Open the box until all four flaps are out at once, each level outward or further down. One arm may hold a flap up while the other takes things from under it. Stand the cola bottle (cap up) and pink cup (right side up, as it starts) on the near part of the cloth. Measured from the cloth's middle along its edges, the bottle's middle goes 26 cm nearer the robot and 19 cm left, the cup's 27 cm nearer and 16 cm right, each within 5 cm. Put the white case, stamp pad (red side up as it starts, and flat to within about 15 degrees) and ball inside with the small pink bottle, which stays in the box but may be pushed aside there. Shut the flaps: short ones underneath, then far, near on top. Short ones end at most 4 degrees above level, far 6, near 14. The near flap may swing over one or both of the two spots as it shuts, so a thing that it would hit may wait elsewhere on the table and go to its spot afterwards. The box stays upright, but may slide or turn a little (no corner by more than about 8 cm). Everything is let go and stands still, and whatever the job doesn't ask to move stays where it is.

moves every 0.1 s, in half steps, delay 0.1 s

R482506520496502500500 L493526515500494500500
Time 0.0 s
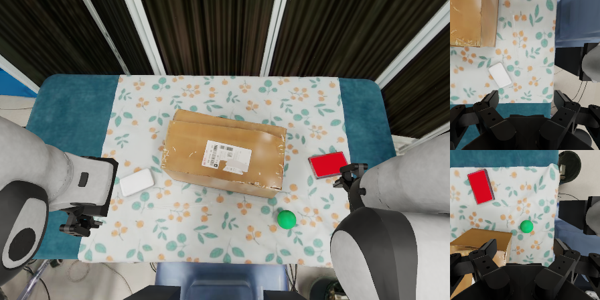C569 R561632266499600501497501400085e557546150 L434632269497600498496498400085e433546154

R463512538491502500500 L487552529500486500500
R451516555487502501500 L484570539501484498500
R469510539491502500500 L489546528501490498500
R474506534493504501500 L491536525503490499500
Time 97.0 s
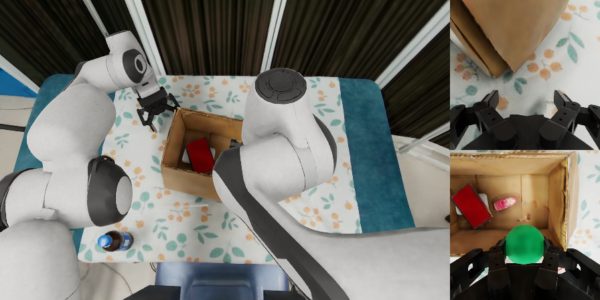C569 R520652299500600500598500481047e557540197 L446703350527585455415500448085e431606267

R497502503
hold
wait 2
R497530501
R497560501
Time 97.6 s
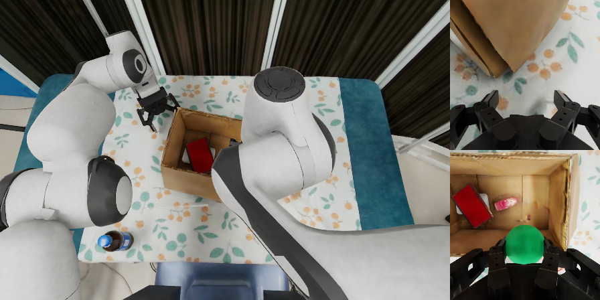C569 R519654299500600500598500481047e556541199 L446703350527585455415500448085e431606267

R499562502
R497556503
R497554501
R500570500
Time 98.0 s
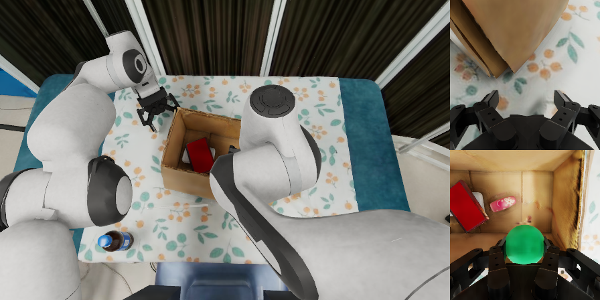C569 R519666299500600500598500481047e549542204 L446703350527585455415500448085e431606267

R501578503
R497570503
R497566501
R497570501
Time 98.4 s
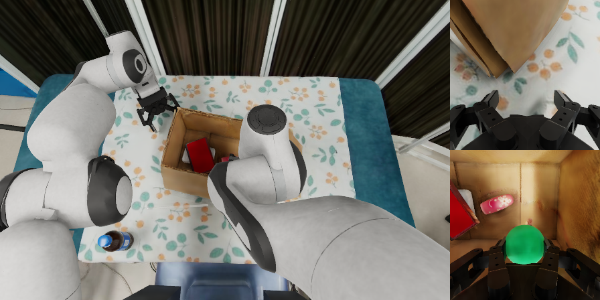C569 R519682299501600500598499481047e541546211 L446703350527585455415500448085e431606267

R497570501
R497564503
R498556504
R498548504
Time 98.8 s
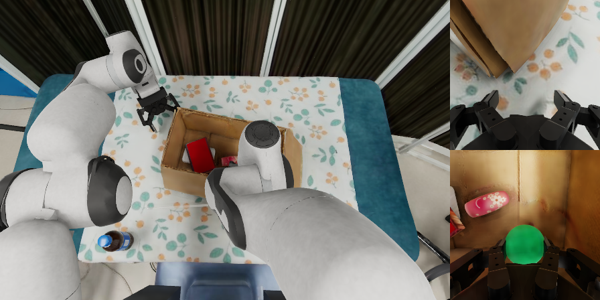C569 R519695299501600500598499481047e534551218 L446703350527585455415500448085e431606267

R497536501
R497524503
R497508503
hold
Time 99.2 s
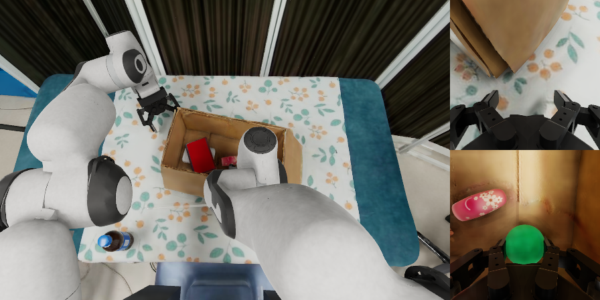C569 R519701299501600500598499481047e531554222 L446703350527585455415500448085e431606267

R500500500499500502522
R498500499499500502522
R498500499500500500522
R498500499500500500516
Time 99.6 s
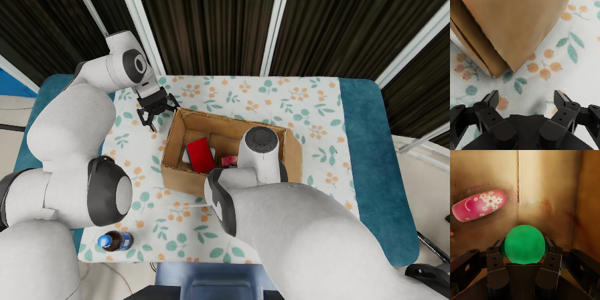C569 R519701299500600500598500481063e531554222 L446703350527585455415500448085e431606267

R498500499500500500508
hold
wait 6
R502476501
R502454501
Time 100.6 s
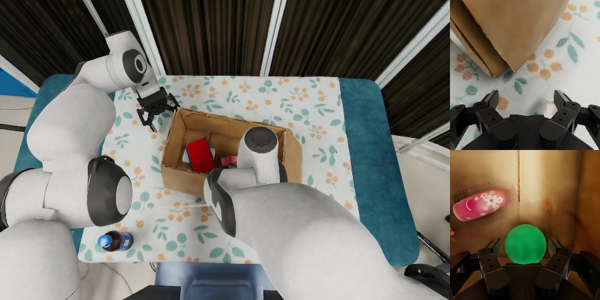C569 R519700300500600500598500481070e533552220 L446703350527585455415500448085e431606267

R501418498
R501404494
R501394494
R503392497
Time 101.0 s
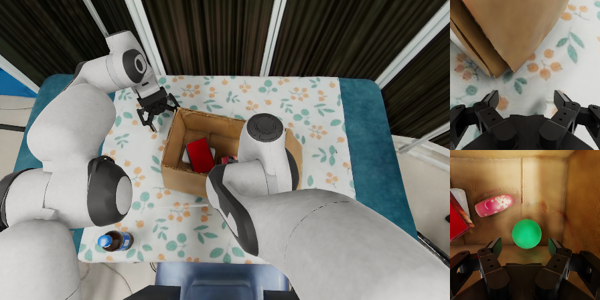C569 R519681300500600500598500481070e542546211 L446703350527585455415500448085e431606267

R503392497
R501392498
R525414513493504501515
R551434534486508502515
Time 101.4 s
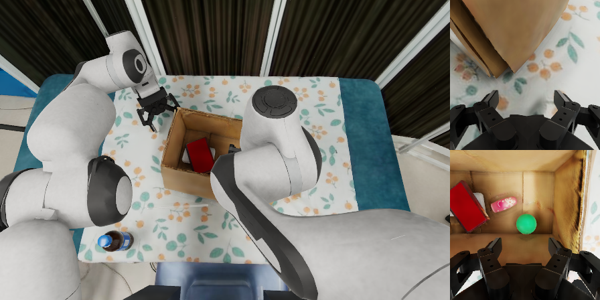C569 R520659300499600499598501480073e551542203 L446703350527585455415500448085e431606267

R566474548483508503512
R554496546484506506500
R545512540484504506500
R530506527489502504500
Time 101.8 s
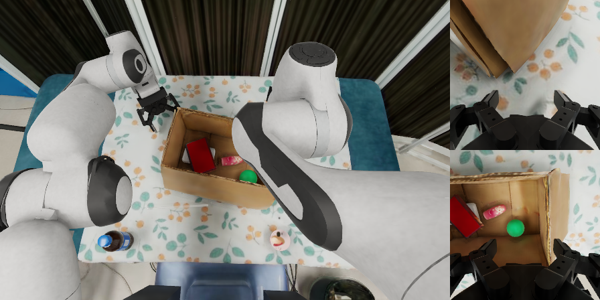C569 R533657309496599488597501474085e550543208 L446703350527585455415500448085e431606267

R532498530491504505500
R537500530489506504500
R559506544485506504500
R536504532489502504500
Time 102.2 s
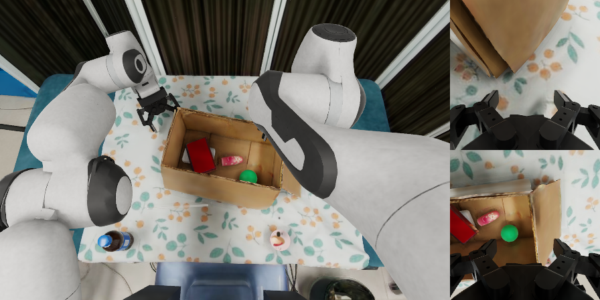C569 R543657316494598480595500470085e547547216 L446703350527585455415500448085e431606267

R524502529489504504500
R534500531489506506500
R560506547484508506500
R538504533491502505500
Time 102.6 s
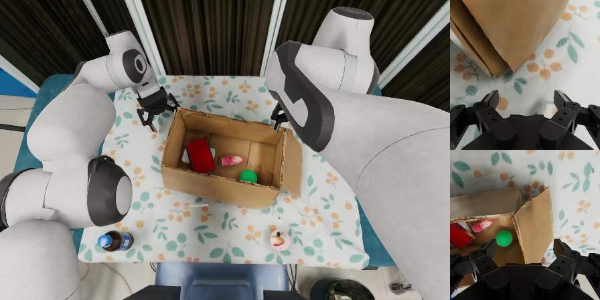C569 R553658323489596473594500465085e545553227 L446703350527585455415500448085e431606267

R523508528489502506500
R526514529486506507500
R556524545481510507500
R537518534489504506500
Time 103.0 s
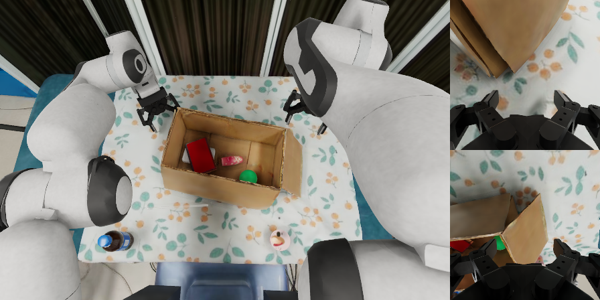C569 R561662329485592464592500461085e546563239 L446703350527585455415500448085e431606267

R512522523489504506500
R509536519486506507500
R531560527481510509500
R527572523482508510500
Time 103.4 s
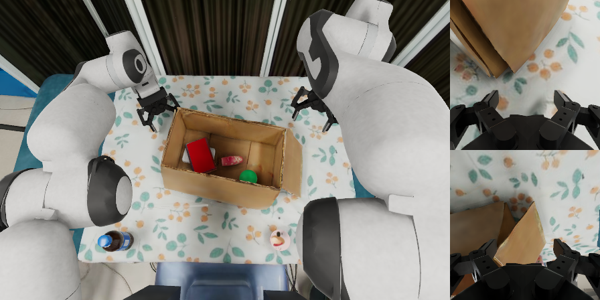C569 R566670332479587456590499456085e550575250 L446703350527585455415500448085e431606267

R501560512487506509500
R487554505488506508500
R494538504491504505500
R502532505493504506500
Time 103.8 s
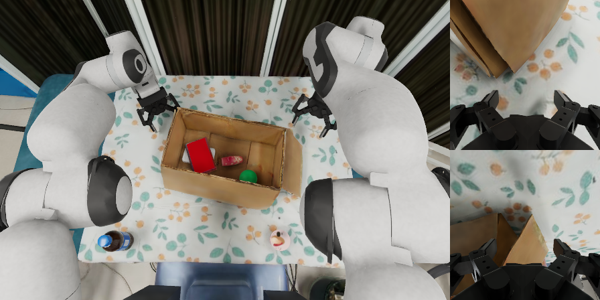C569 R567683334473581449588499452085e556589258 L446703350527585455415500448085e431606267

R496526505496504505500
R492530503494502504500
R495530502495502502500
R495520502
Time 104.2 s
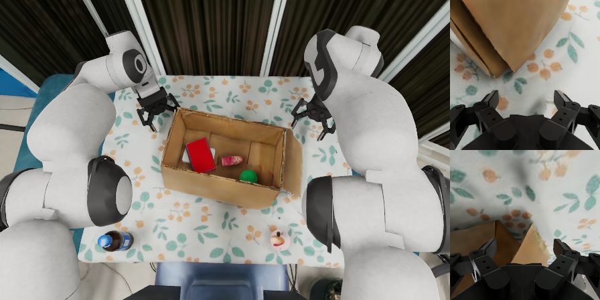C569 R567689334470579446587499450085e559596260 L446703350527585455415500448085e431606267

R497510503498502504500
R495510502
R497516503497502503500
R497516503
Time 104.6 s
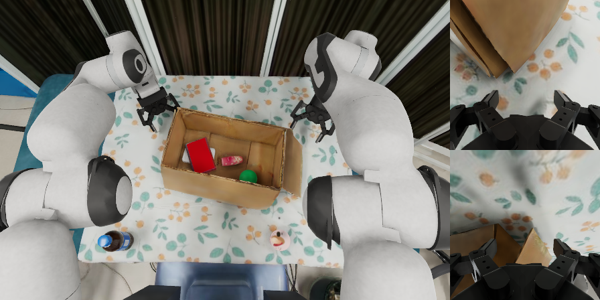C569 R567691334468578445586499449085e561600262 L446703350527585455415500448085e431606267

R495514502497500503500
R495506502
R495500502
R497498503
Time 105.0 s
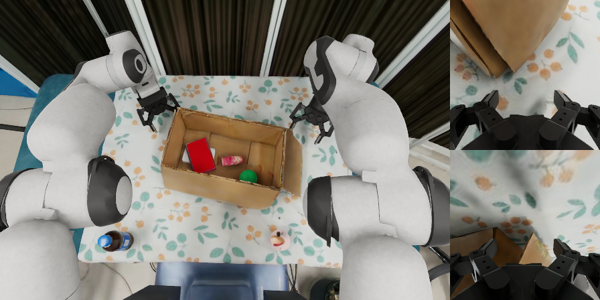C569 R567693334468576444586499449085e562603262 L446703350527585455415500448085e431606267

R496498500
R496498500
R496498500
hold
hold
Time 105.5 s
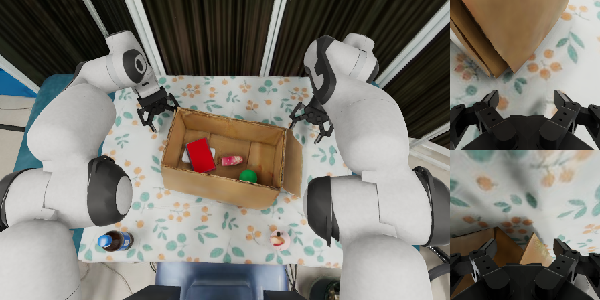C569 R567693334467576444586499449085e561602262 L446703350527585455415500448085e431605267

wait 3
R493506477 L508508486
R488512455 L516514474
R484516438 L523518464
R486514439503502499500 L522516466
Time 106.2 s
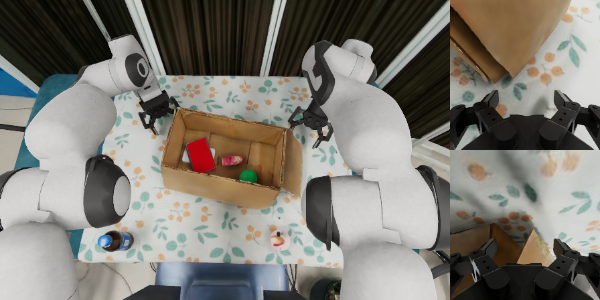C569 R564695327467576444586500449085e559595260 L449705346527585455415499448085e432601266

R522498455 L510510474
R556484468 L499504482
R566474480 L497500488
R553466485 L497500488
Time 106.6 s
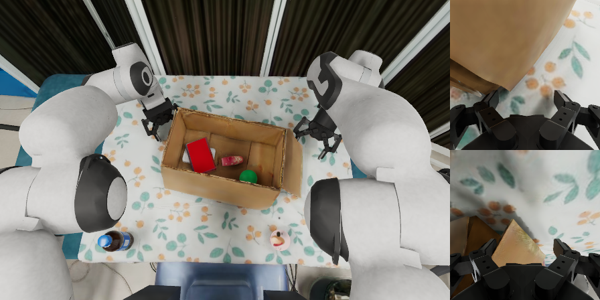C569 R572692319465576446585501447085e558585256 L450706342527585455415499448085e432595265

R546460486 L497500488
R550452487 L498500486
R535468490 L499500493
R526466492 L500500491
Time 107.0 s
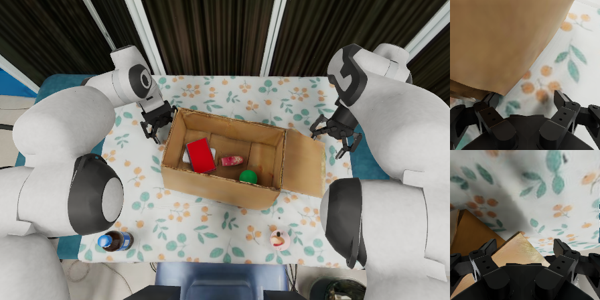C569 R581683317465577446585501447085e562581254 L449706339527585455415499448085e432592264

R523456493 L498502490
R533434491 L498500486
R527452494 L497500492
R512458497
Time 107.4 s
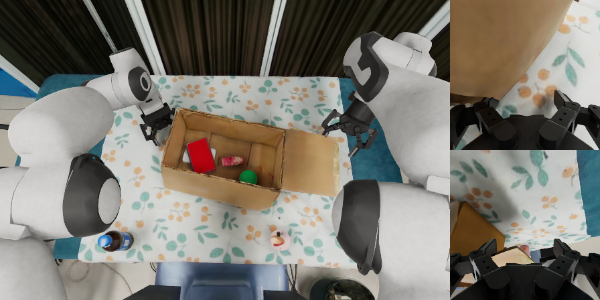C569 R587672316465577446585501447085e564577251 L449706337527585455415500448085e432590263

R501454498
R501428498
R505446498
R492460499 L487496501
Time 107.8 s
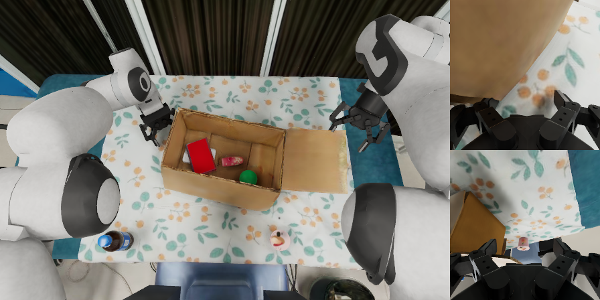C569 R587661316466577446585501447085e564573249 L449706337527585456415500448085e432590263

R477460503 L475490502
R464436506 L468484503
R480452504 L480486500
R476468505 L477480503
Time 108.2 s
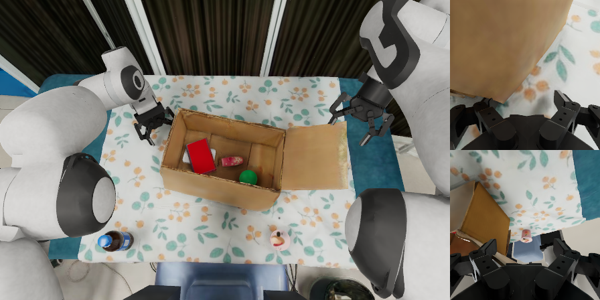C569 R581650316466577446585501448085e563570247 L444704338528585456415500448085e430589262

R462474507 L465470504
R444454512 L451460506
R464464508 L468470503
R464482506 L473472501
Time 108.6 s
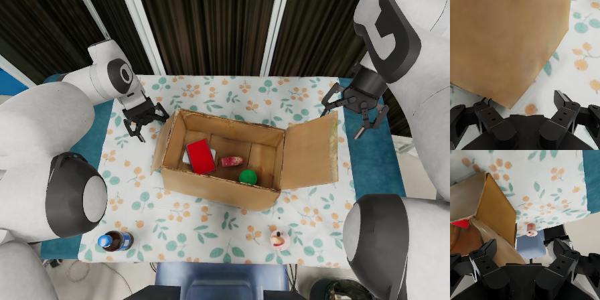C569 R572643318467577445586500448085e561568245 L436698339528585456415500447085e427587261

R451492511 L468462503
R429482516 L451444506
R454484510 L465458504
R462498507 L477464503
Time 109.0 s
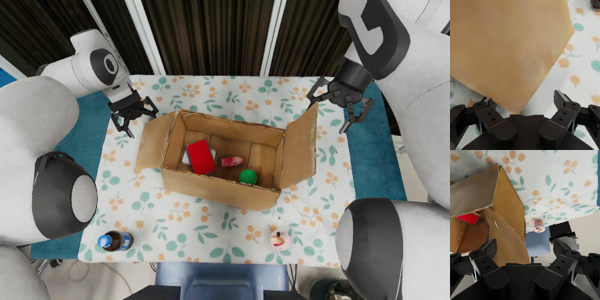C569 R561641320467577445586500448085e558567245 L428689340528585456415501447085e425585260

R456512511 L477458503
R431516517 L465432504
R450512513 L471446502
R457512511 L485454500
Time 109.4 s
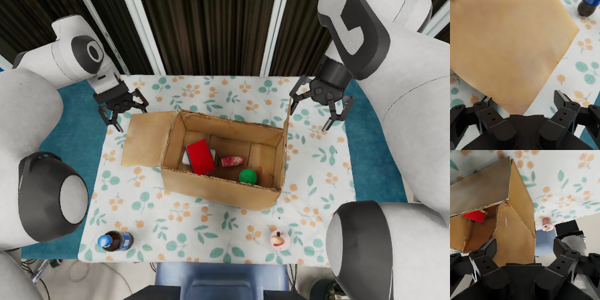C569 R550643322467577445586500448085e555568245 L423679341528585456415501448085e423582259

R455516512 L496450500
R433522516 L493426501
R450518513 L492440499
R497514516501510498460 L504454495
